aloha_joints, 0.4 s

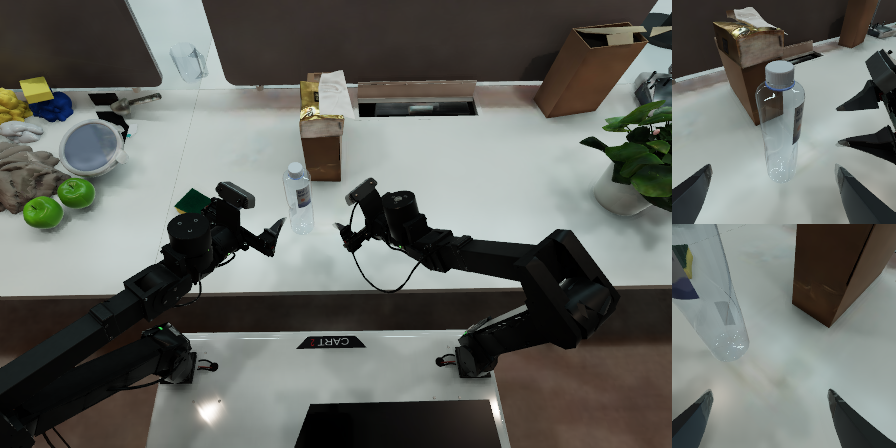R joints 35 83 31 19 -4 -4, 309 -63 100, 64 57 -52, 67 -75 0, 84. L joints -37 43 24 3 -3 2, 257 121 202, 78 -54 -30, -57 -82 0, 84. Camera -156 -20 835, 51 -1 -86, -2 -100 0
[-0.643, 0.745, 0.426, 0.053, -0.049, 0.028, 0.99, 0.612, 1.445, 0.538, 0.325, -0.076, -0.073, 0.99]

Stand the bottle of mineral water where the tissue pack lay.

done
